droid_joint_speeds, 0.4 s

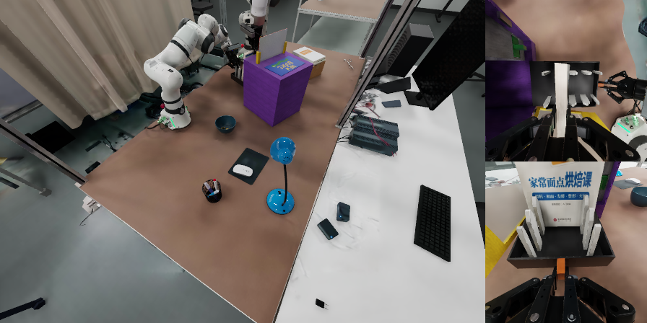R joints 80 62 31 -62 -62 82 139, 75 149 104, 66 -27 -70, -38 -92 0, 15. L joints -23 2 -37 -113 -3 106 52, 253 74 314, -14 9 -99, -92 35 16, 19. Camera 856 -1144 861, -29 51 -81, 87 49 -1

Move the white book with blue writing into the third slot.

[0.00, 0.00, 0.00, 0.00, 0.00, 0.00, 0.00, 1.00, -0.01, 0.01, 0.00, 0.02, 0.01, -0.02, -0.01, 1.00]
